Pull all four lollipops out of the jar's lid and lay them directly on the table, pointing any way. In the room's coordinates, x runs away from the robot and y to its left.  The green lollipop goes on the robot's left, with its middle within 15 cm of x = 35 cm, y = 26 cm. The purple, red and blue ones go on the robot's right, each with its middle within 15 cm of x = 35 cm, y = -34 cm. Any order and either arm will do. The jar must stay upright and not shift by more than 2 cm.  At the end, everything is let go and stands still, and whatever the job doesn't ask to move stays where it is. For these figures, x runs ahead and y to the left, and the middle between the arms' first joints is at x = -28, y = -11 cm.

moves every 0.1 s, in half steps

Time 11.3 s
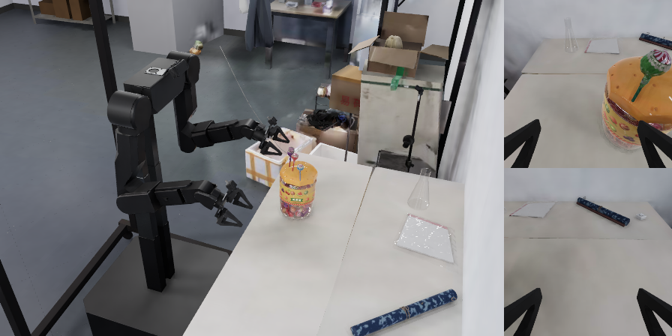C534 R495779581586539468465500406099e381787612 L534774687587536466463502407099e430786740

L499496496496508495494
L498492494492514490493
L496492495491522486483
L495496498487528483488
L494502502489532481480
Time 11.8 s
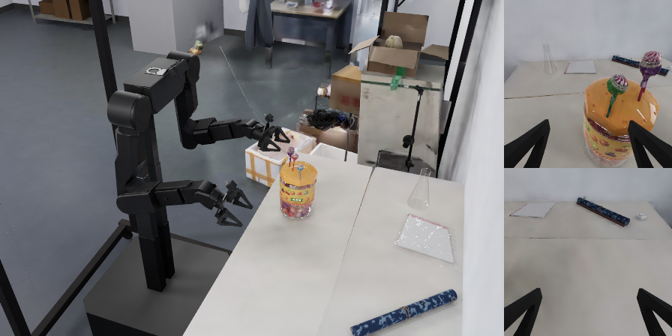C534 R495779581586539468465500406099e381787612 L533767681581516444444496418077e432784747

L496504500487534481486
L497504499487534481479
L499502498487534481487
L507500491490530484484
L520494486492524484491
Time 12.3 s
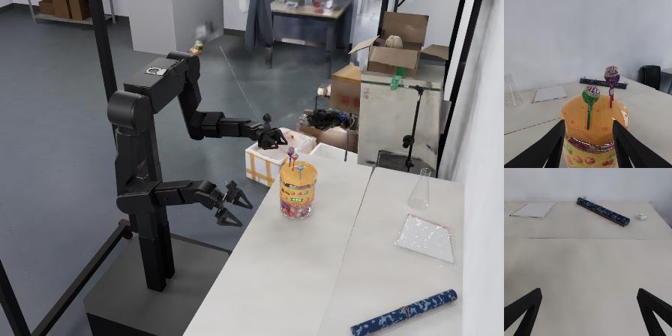C534 R495779581586539468465500406099e381787612 L531765678560492421420499440046e439779759

L524490474495514491495
L529502474
L517500483
L508498493
L503500497
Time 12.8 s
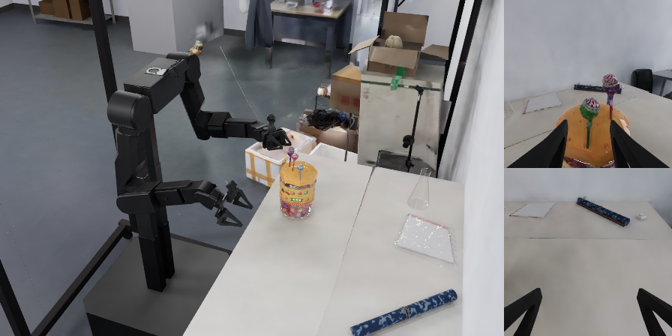C534 R495779581586539468465500406099e381787612 L534764674557490418418500443043e445778758

L503502497
L503500497
L503500497
L500498496
L501498497
hold
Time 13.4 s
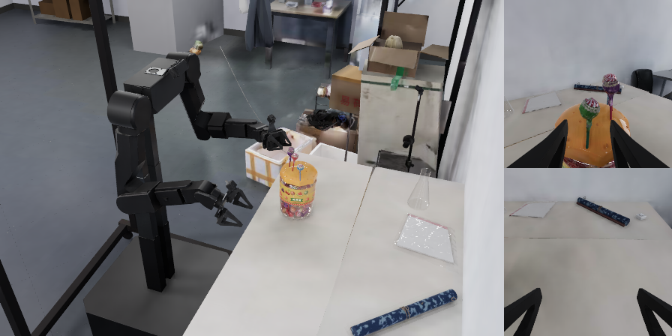C534 R495779581586539468465500406099e381787612 L534764674557490418418500443043e446779757

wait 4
L513502478
L526502456497500499500
L530496453
L523498464
L512504487
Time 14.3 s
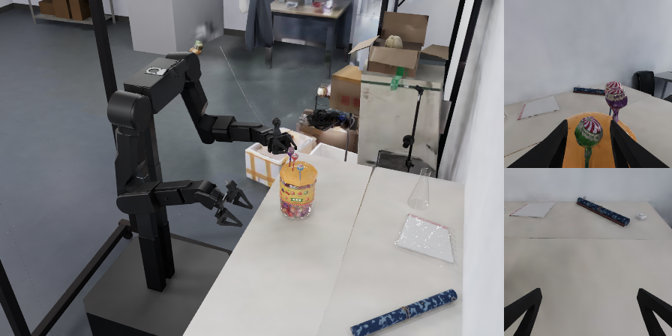C534 R495779581586539468465500406099e381787612 L540763666557488418418500443043e451780751

L503504497
hold
hold
L500502500500500500495
L500502500500500500495
L500502500501500502492
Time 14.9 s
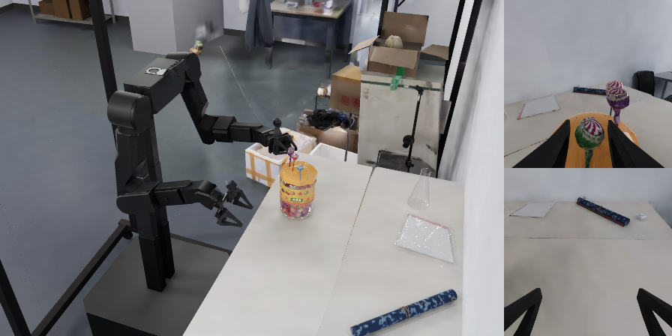C534 R495779581586539468465500406099e381787612 L540764666557489418418500443037e452780750

L500502500500500500492
L499498498500500500492
L500500500500500500492
L499496498500500500492
L499494498500500500492
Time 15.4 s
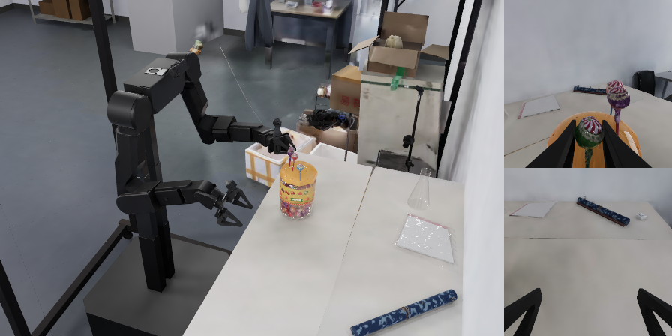C534 R495779581586539468465500406099e381787612 L540764666557489418418500443026e452780750

L499488498500500500495
L499488498500500500495
L500484500499500498506
L499480498
L500476500
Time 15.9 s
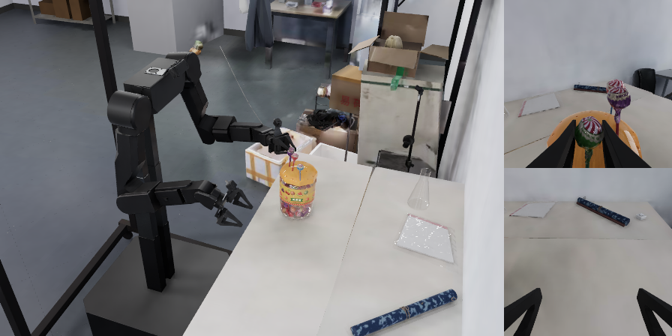C534 R495779581586539468465500406099e381787612 L540764665557491418418499443026e452780750

L499472498
L499468498
L499464498496500495500
L499460498496502495500
L499456496496502495500
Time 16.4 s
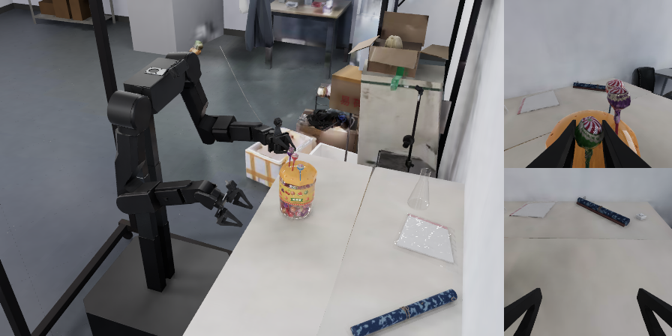C534 R495779581586539468465500406099e381787612 L540763665557494418418498443026e452780750

L500448496495500493500
L500440496495500491500
L500442494494502489500
L500446496492502490500
L502470499495500493500
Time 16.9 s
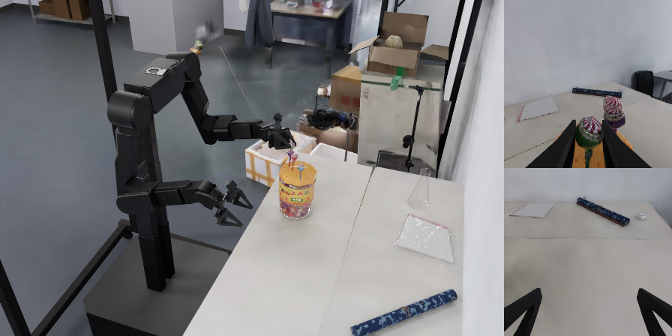C534 R495779581586539468465500406099e381787612 L540757664556491418418499443026e454780749

L499488503
L499490503
L499492503
L499494503
hold
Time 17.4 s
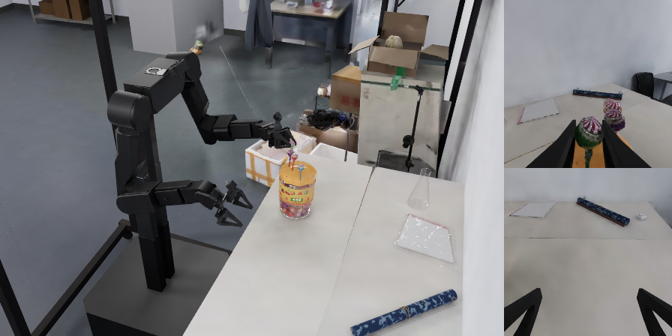C534 R495779581586539468465500406099e381787612 L540756664557489418418500443026e454780749

hold
hold
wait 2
L514504527509496507500
L528506552516492515500
L544510584525488521500
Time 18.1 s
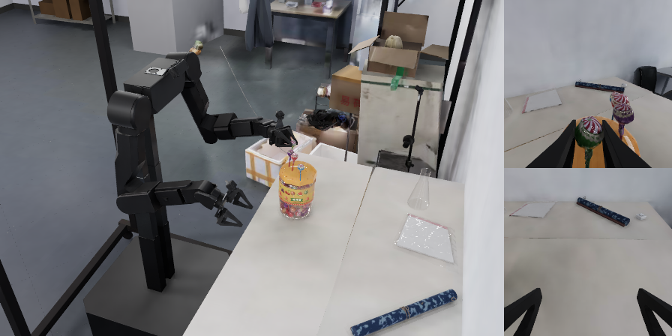C534 R495779581586539468465500406099e381787612 L542758669559501419420496441026e455778752

L555518603534484524500
R507494525499496496495 L563528601538482527500
R516488549498492490495 L562532588534484530500
R527480590500484483488 L560554571533484532500
R531476619501480478490 L562574569536484534500
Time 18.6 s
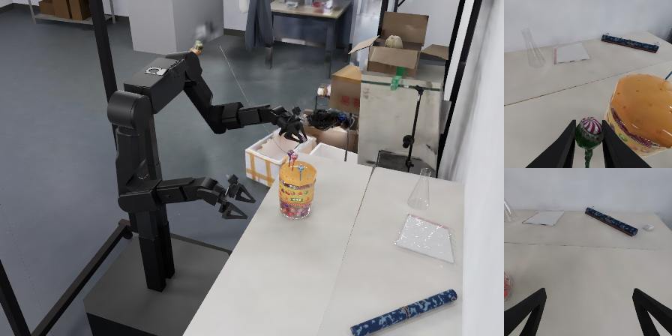C534 R499775591591530472471500404087e383787615 L555769691564542435430496429026e462771761

R533474635501478478485 L556592554535484538500
R535474636501478478490 L554600542536484540500
R538470637500476477485 L550612526534486541500
R536476638500476477490e524502519 L549622516532486541500
R537484636501478480485e531502510 L544632509531484544500
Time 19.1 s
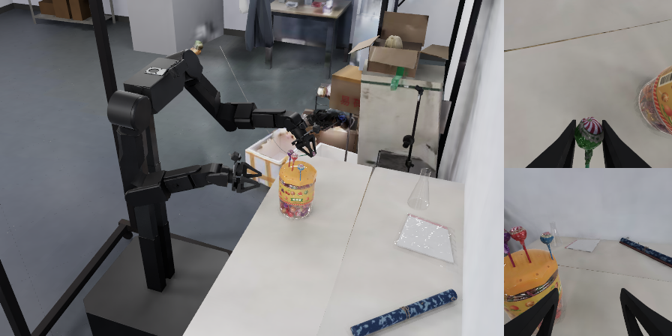C534 R508766623599507490490502401061e387788624 L568795699550578462442498419026e476765756

R540486639496476482490 L538640499532484546500
R542478625497478480486 L532636499528488541500
R544472618501480480492 L527630505521488535500
R533484588499486485492e550498492 L514610514515490524500
R526490565499488492500e547498476 L499594513511494517500
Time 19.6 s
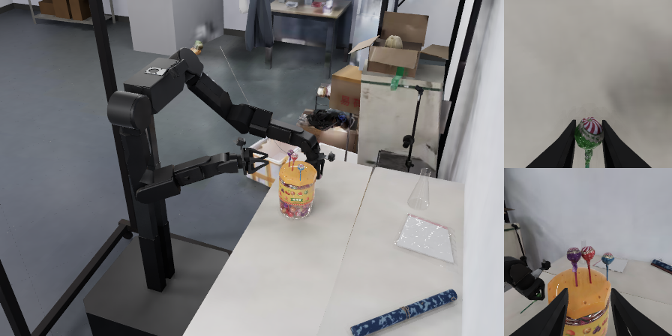C534 R515761650599490505505501400043e396788628 L575823698532593481449499414026e491759740

R514496538494490496500 L492566514506498511500
R507506506 L493542511503498508500
R503512497e506498476 L501516508503498503517
R502510495e506498476 L504502505503500501517
R503506501 L503500501503500501512
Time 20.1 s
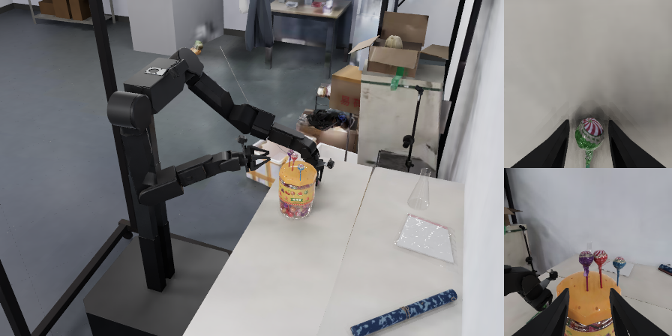C534 R516760652599489507507500400041e399788624 L574830699529594483450499413040e493758737

R504502499
R503502497
hold
hold
hold
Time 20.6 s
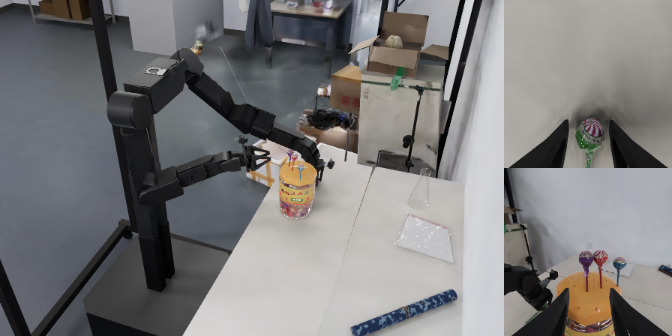C534 R517761652599489507507499400041e400788624 L574830699528594483450499413041e493757737

hold
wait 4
R501496502504500499500e502500499
R504486505509500495500e510498498
R510472509516498490500e521498494
R513460512522498485500e533496490
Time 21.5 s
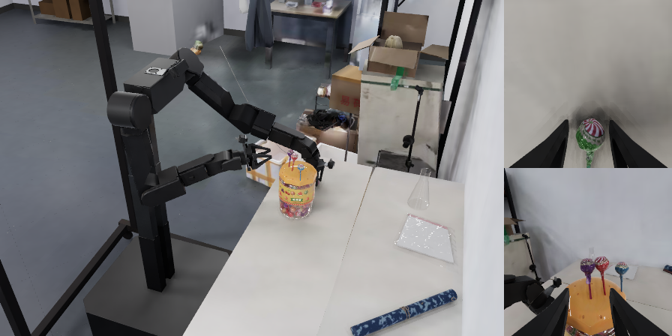C534 R518757653598484506508509401041e403788623 L574830699528594483450500413041e493757737

R515452512527500481500e542494487
R516454515532500482500e550490486
R518460515532502484500e556488484
R520466514533502486500e560484484
R520478514533504492500e564482483
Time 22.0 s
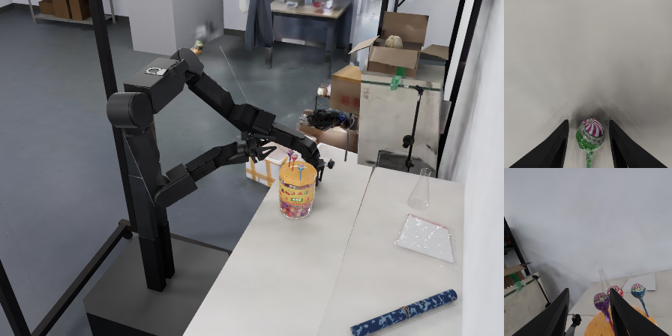C534 R523747654595469494508540409041e416785619 L574830699528594483450500413041e493757737

R520490514529506498500e566478482
R520500518523506500500e566474482
R519512516517508505500e564472483
R516524515510510511500e560470484
R512530515507510512500e558470485
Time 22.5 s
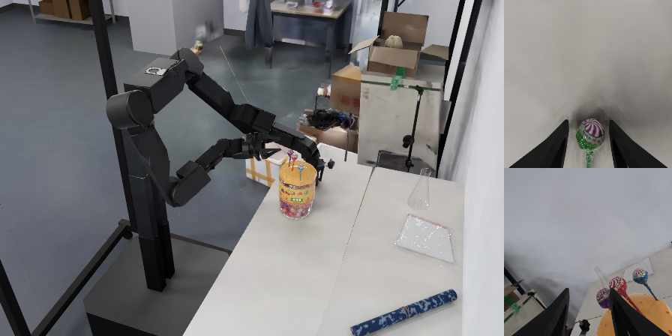C534 R527750656595477479496559419041e432778614 L574830699528594483450500413041e493757737

R507528514500510513500e555468486
R504530511494508513500e548470486
R502528510492508512500e541472489
R500526504488508513500e535476491
R498518507489504510500e530478493
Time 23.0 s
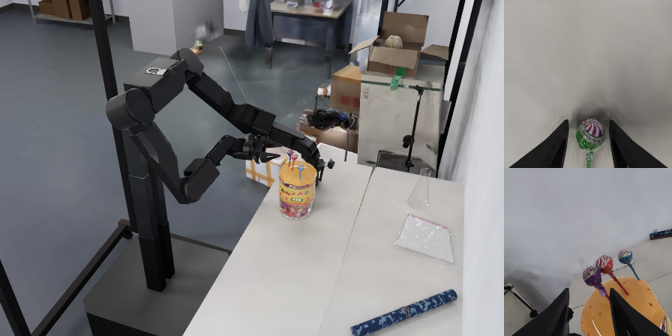C534 R528758658595488471481553417041e443771612 L574830699528594483450500413041e493757737

R498510505491502505500e521484494
R499506503494502502500e512492498
R500506500e504498499
hold
hold
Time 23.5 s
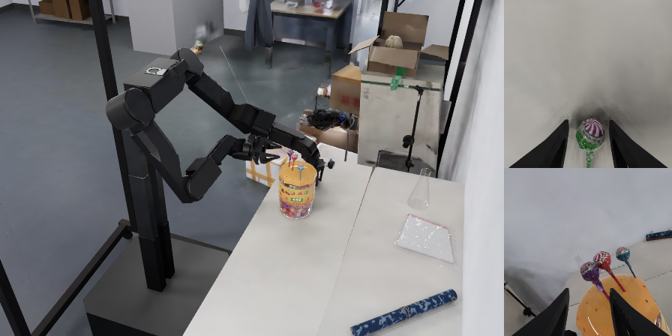C534 R528760658595489470479550416041e446769611 L574830699528594483450500413041e493757737

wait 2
R518500496 L500480500
R537500491 L500462500
R549496482 L500434500495502491506
R551494481 L488426507492500490506
R538494488 L470424528492496484521
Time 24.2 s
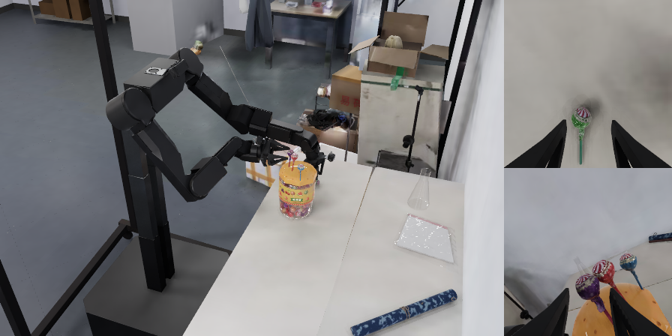C534 R536760655595488471480549415041e449766609 L573817697530594482450499414049e489760741

R527496492 L465416532490496478518
R514496503 L461418523487500477525
R507494506 L465422519487498477517
R503492509 L471440519491498482517
R503492509 L472456517495500487510
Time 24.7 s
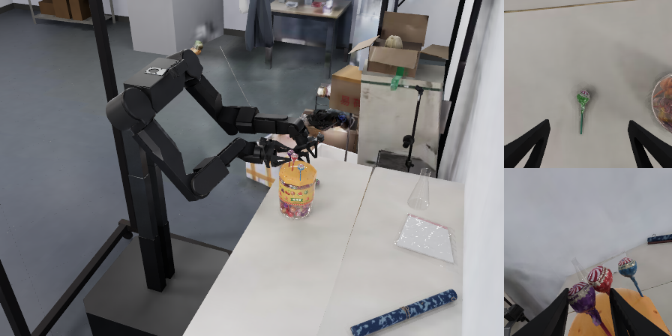C534 R539760653595489470479548415041e451764609 L566800700545586475452499412081e476767751

R503492509504498500495 L482480515497498492506
R503492509504498500495e510492503 L490494514
R502492510502500499492 L493506515
R501492508499500498492 L493506515
R500496506501498497492 L493506515
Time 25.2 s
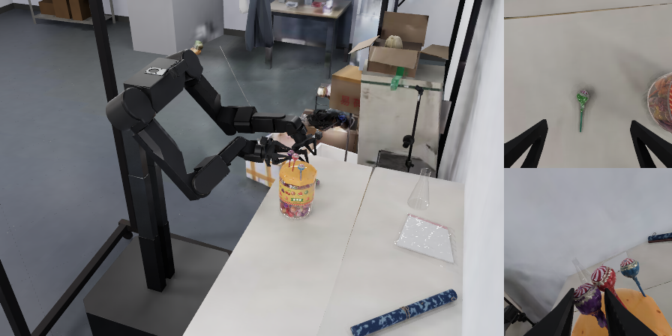C534 R539759654595489470479550416029e452763609 L565798700547584474452500412084e475768752

R500498504500498500492 L493506515
R498498501500500500492 L494506513
R498494501500500500492 L496502508
R501492502500500500495
R501490502500500500495
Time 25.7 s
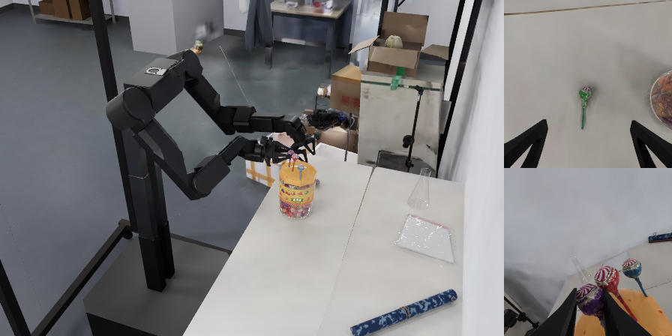C534 R539759654595490470478549416025e452763609 L564798702547585474452500412084e474768753

R501486502502500499506
R499482503
R500478504e514484493
R500476506e516482490
R500468506500496496500
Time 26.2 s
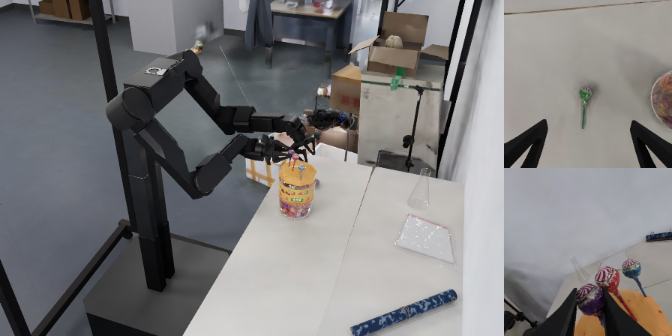C534 R540759654595492469476549416025e454761609 L564798702547585474452500412084e474768753

R498466505500496496500
R500456504502496493500
R501450504501498491500
R501468502
R497490503
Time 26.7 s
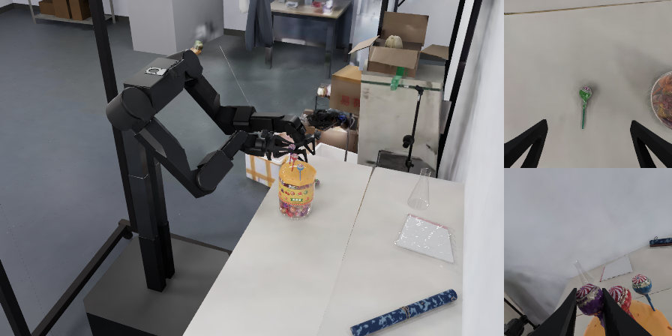C534 R540753654595489470478549415025e456759608 L564798702547585474452500412084e474768753

R496496506
R496496506
R496496506
R496496506
R497496503
R497498503
hold
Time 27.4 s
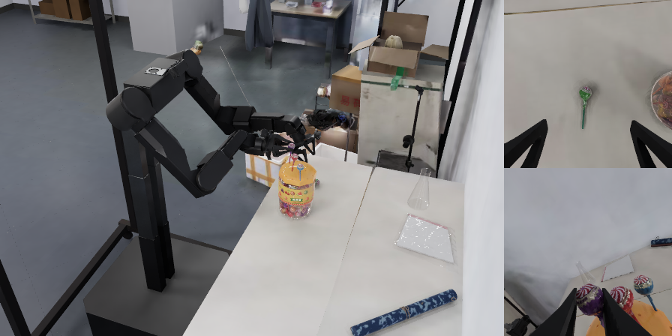C534 R540752655595489470479549415025e456759607 L564798702547585474452500412084e474768753

hold
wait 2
R490502472503496508500
R481504443503494514500
R471498391502494516500
R468500356501496521500
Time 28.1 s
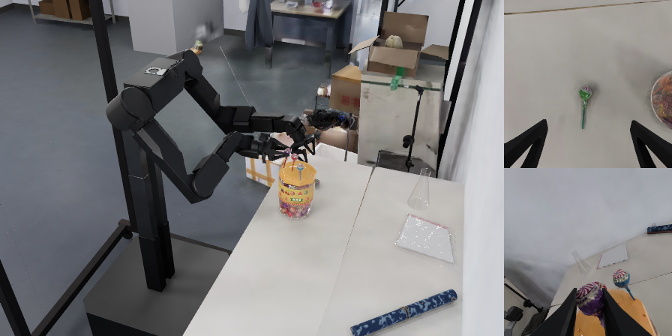C534 R535755645597503476478550416025e452757596 L564798702547585474452500412084e474768753

R464490345501494521500
R461490353505492524500
R462500350501492527500
R465512349501492527500
R471530351499492532500
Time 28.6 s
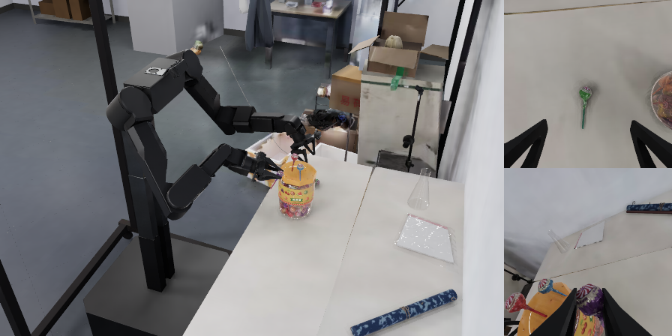C534 R526760614594532489474548416025e437743564 L564798702547585474452500412084e474768753

R474546350497494537500
R483562355496496540500
R487584354493498545500
R492604356492498548500
R495608359492498548500
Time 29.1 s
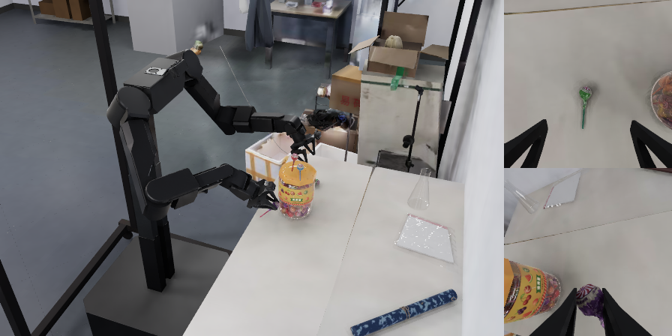C534 R521779590576565503470538413025e427727549 L564798702547585474452500412084e474768753

R497614360490500548500
R500616361488500547500
R501618365489502547500
R506618376491500546500
R509612397492498541500
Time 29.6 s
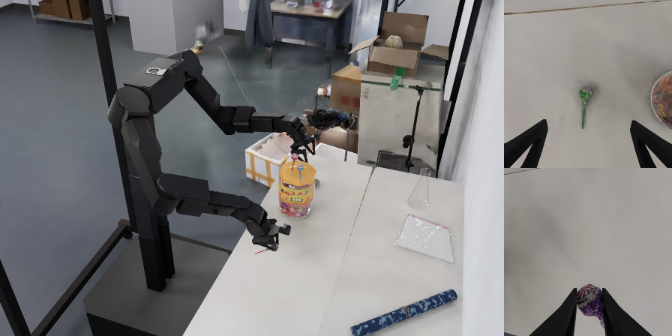C534 R520808569541591508468523408025e436724552 L564798702547585474452500412084e474768753

R509610397490502536500
R504592413491506522500
R496582431492508514500
R483566453493510509500
R475554467495508508500
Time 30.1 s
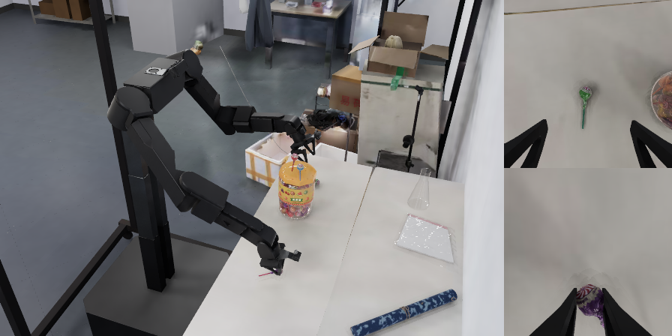C534 R523826559529596506466516407025e449731565 L564798702547585474452500412084e474768753

R481528477497504503517
R490512478496506501517
R488508485497502503511
R489508487
R489508487
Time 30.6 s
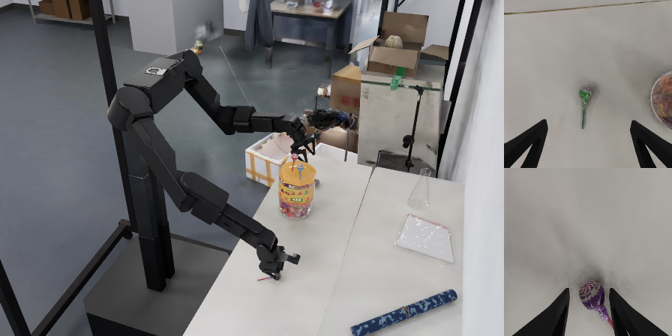C534 R523827558529596505465515407041e449732566 L564798702547585474452500412084e474768753

R489508487
R490508489
R490508491
R493506494
R497502497
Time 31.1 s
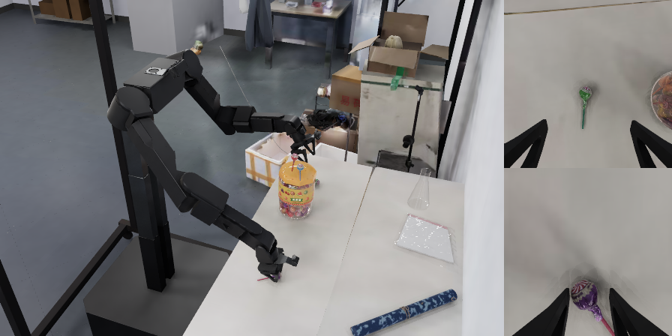C534 R521828556528596504464514408041e449732566 L564798702547585474452500412084e474768753

hold
hold
hold
R500476500
R498452501
R505416526499494485500
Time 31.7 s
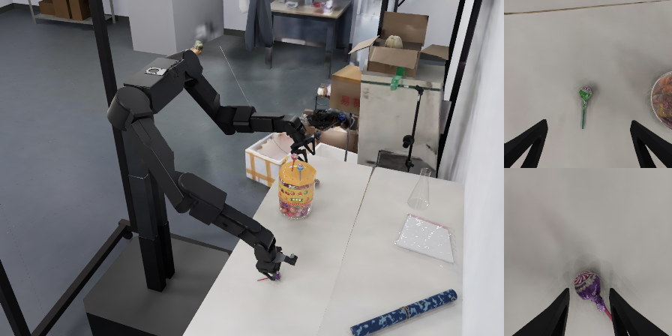C534 R519826557526596502463512408041e446731563 L564798702547585474452500412084e474768753

R515384535494492472500
R516376579492484460500
R517384615490480450500
R509392646494474449500
R501394642493476452500
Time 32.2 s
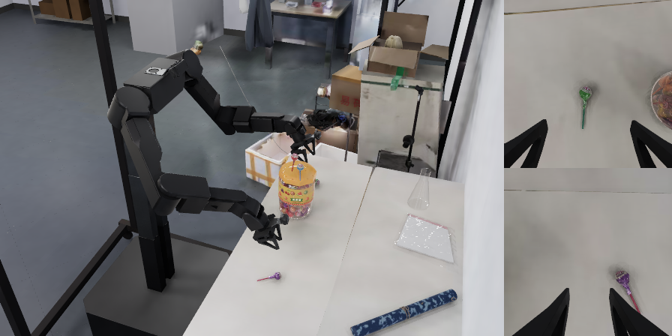C534 R523800574561579492475510404041e435724551 L564798702547585474452500412084e474768753

R488408628492480454500
R486412624492480454500
R488414624492480456500
R493414626492482454500
R497422637496480455500
